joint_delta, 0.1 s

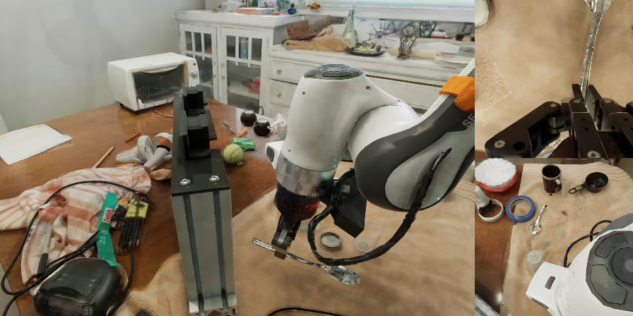R joints 14 15 4 -135 -6 157 16, 517 173 60, 13 3 -99, -11 99 2, 11. Camera 380 542 491, 46 -73 -51, -85 -53 -1

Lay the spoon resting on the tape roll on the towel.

R518523484492477532544489
